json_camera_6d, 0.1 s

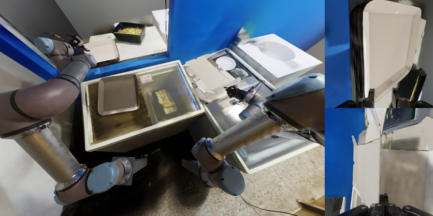R 556 -174 804, -42 -55 72, 25 70 67, 1. L -619 -468 771, 9 -41 91, -27 -89 -38, 30. Camera 749, -1 -46 -89
{"right": {"position": [0.556, -0.174, 0.804], "rotation": [0.872, -0.463, 0.159, 0.248, 0.697, 0.673], "gripper": 0.001}, "left": {"position": [-0.619, -0.468, 0.771], "rotation": [-0.960, 0.208, 0.186, -0.266, -0.886, -0.381], "gripper": 0.030}}

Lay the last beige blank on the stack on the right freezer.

{"right": {"position": [0.585, -0.159, 0.821], "rotation": [0.888, -0.436, 0.145, 0.237, 0.706, 0.668], "gripper": 0.000}, "left": {"position": [-0.619, -0.468, 0.772], "rotation": [-0.960, 0.208, 0.187, -0.266, -0.886, -0.380], "gripper": 0.030}}
